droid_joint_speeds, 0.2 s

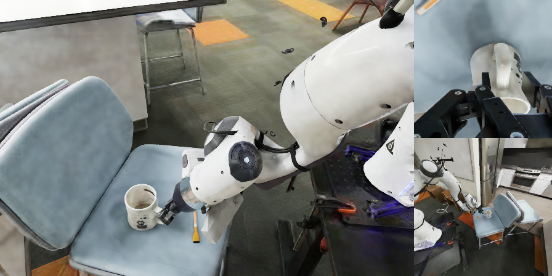R joints 57 56 -45 -125 -40 192 101, 589 117 112, 48 -24 -85, 46 89 1, 40. Camera 480 529 749, 3 -74 -67, -100 -8 4

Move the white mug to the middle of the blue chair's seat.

[-0.01, -0.02, 0.01, -0.01, 0.01, -0.02, 0.00, 0.55]
